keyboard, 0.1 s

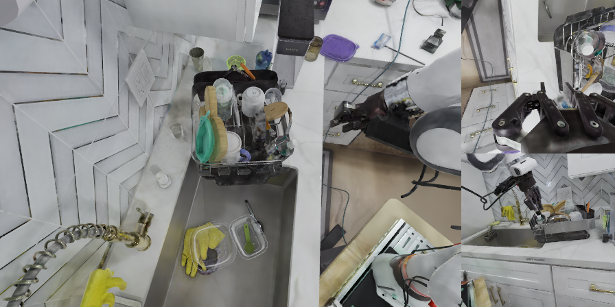R 309 536 360, -30 92 24, -93 -34 17, 39. Camera 765, 0 89 45, 100 0 0

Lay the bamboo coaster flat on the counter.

> a12 w5 e3 j3 x2
